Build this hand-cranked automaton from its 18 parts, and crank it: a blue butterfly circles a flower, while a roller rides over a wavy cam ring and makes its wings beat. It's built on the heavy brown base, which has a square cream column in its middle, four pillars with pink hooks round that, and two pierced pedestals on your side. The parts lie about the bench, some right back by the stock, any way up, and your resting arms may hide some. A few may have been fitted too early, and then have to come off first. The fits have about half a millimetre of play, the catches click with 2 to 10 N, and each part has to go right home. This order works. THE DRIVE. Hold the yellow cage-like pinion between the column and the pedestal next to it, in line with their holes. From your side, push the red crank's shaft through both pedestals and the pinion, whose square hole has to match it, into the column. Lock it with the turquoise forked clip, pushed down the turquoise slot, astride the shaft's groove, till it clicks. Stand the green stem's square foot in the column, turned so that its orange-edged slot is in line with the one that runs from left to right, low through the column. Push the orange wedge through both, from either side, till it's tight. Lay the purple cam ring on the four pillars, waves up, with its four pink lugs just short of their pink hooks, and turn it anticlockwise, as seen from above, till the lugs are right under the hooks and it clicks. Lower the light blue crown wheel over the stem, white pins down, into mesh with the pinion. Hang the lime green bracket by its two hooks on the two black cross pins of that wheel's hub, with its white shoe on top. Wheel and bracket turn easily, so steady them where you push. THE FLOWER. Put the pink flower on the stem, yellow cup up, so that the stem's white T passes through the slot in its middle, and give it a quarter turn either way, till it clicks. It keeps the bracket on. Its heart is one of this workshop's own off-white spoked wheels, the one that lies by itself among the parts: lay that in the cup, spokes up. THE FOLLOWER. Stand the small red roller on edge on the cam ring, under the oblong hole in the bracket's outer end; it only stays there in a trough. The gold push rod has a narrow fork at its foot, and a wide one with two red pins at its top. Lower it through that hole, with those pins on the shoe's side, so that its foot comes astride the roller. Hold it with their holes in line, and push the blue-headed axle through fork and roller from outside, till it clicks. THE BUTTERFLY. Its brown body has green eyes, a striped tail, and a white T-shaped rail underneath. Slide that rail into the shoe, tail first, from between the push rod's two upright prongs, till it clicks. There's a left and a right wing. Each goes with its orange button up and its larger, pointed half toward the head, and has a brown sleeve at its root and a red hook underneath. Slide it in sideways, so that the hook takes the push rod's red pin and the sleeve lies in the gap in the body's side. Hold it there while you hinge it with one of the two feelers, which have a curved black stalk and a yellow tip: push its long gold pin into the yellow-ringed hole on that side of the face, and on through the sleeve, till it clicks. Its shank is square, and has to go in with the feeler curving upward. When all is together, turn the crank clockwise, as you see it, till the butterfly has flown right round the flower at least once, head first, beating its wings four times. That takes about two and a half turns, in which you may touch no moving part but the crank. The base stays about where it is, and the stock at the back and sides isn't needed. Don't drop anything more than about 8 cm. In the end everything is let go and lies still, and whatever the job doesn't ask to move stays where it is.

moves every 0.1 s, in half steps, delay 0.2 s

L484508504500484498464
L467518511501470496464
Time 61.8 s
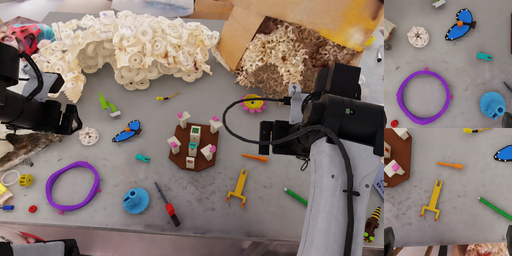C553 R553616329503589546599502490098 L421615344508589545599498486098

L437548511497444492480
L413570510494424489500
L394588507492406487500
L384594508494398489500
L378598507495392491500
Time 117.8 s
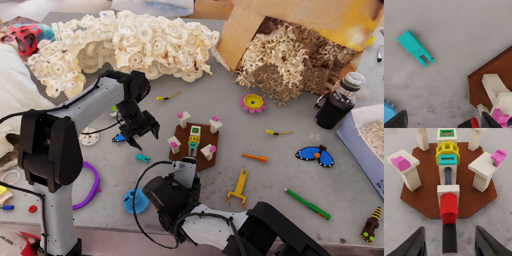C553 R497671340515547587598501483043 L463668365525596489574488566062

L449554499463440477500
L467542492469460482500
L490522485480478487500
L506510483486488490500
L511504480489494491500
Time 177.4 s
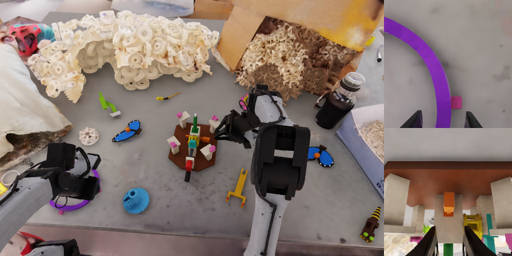C553 R522674377434574514483503402024 L422684332507594534598499482037

L499502508
L499502510
L499502510
L499502508
L499500506
L499500504
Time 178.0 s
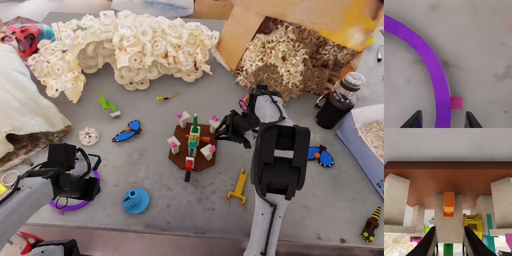C553 R522674377434574514483503402024 L422685332507594533598499482037

hold
hold
L500500500500500502491
L500500500498502500491
L500500500498502500482
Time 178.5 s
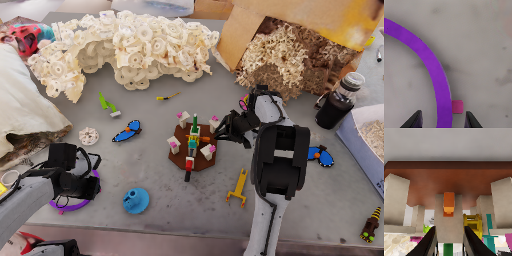C553 R522674377434574514483503402024 L422685333506594534598500483035

L500500500500500500482
L500496502500502500485
L500496502502500500490
L500496500500500500490
L500496500500502500495
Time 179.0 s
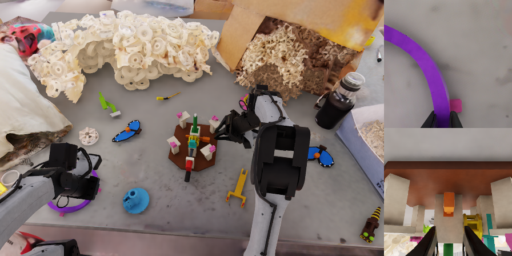C553 R522674377434574514483503402024 L422685333506594534598500482012

L500496500500500500495
L500496502500500500495
hold
hold
hold
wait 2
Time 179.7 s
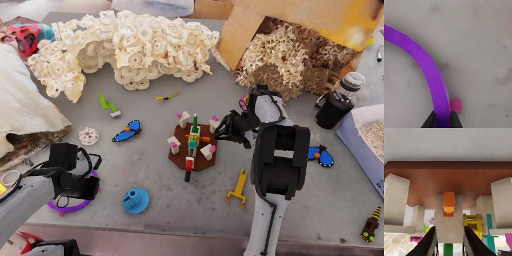C553 R522674377434574514483503402024 L422685333506594533598500482012

hold
hold
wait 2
R510488499506506501500 L501492492498500500490
R518476500512510502500 L502486482492500499490
R539446478517520506500 L509460491492506499490
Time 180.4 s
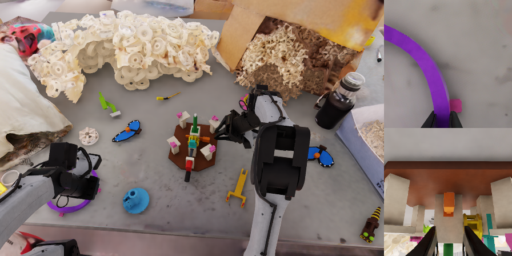C553 R522673377434574514483503402024 L422685332506594533598500482012

R564426465521528507500 L516440502492512499490
R584410448523532507500 L542420529496524501490
R589404443525534507500 L563412544496534501490
R581410442523530505500 L586414553492544499490
R573420442519528505500 L595418558490546499490
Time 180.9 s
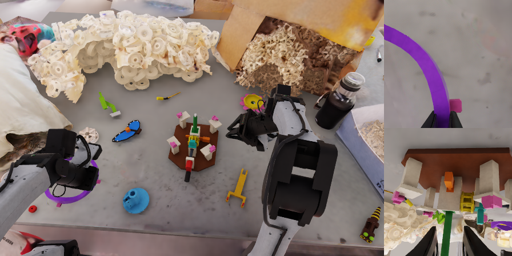C553 R533659369437570533468514406024 L425672337508594533597500475012

R555448456513520504500 L610424549490548499490
R540472464506514501500 L617428542490548499490
R517500479500506502500 L625434529490548501490
R502516488 L630440522488548502490
R497522492495498505500 L636446507490548503490
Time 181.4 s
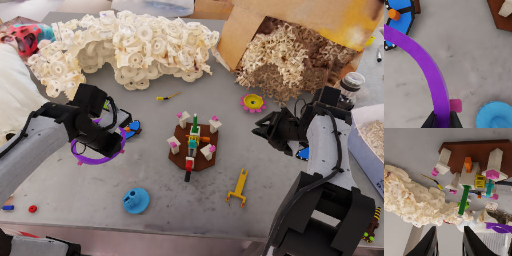C553 R548641360445565553452528417024 L448652353519593531584501446012

R495522495497498505500 L639452499490548503490
R495520497 L642462489492548503490
R496518499 L645470486494548503490
R500510502 L647502496500548500490
R501506504 L646530508504548497490
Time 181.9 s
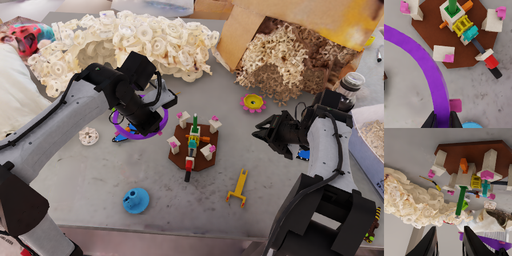C553 R548643358445565552451525416024 L478637358528593525562502422012

R501506504 L630576520502544498490
R501506504 L622602536503540495490
R503506504 L595610533503532495490
R502506502 L577604528503524495490
R500506502 L549580518503516495490
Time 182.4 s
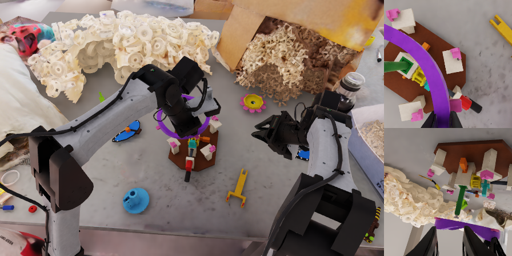C553 R547643358444564552452526416024 L504646360534593516538502408012

R500504502 L529570506500510498490
L512560500498504500490
L504554499496500503490
L504544499
L504534499
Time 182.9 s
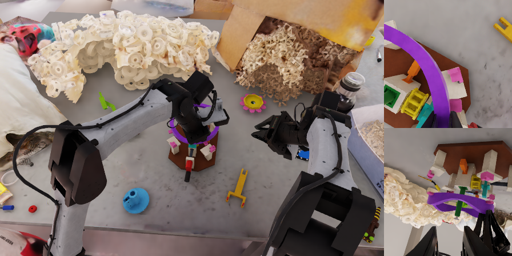C553 R547644359444564552452525416024 L510657362536592515532503405012

L504530499
L504532497
L502530498
L502530498
L502528498
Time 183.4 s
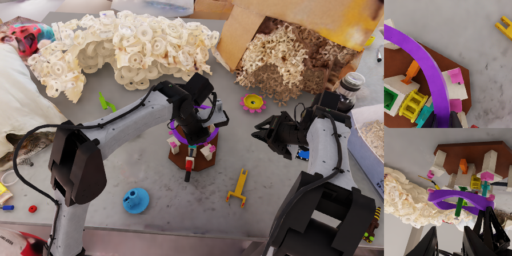C553 R547644359444564552452525416024 L511658362536592515532503405012

L502520498
L502512500
hold
hold
hold
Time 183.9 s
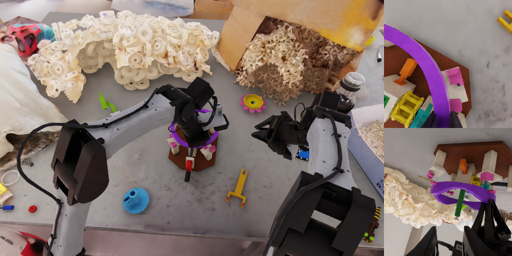C553 R547644359444564552452525416024 L511662362535593514532502405012

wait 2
L500504498
L500508498498500502490
L502516500496500503490
L502520500494500503490
L502522500495500505490
L502518500
L502510502496500503490
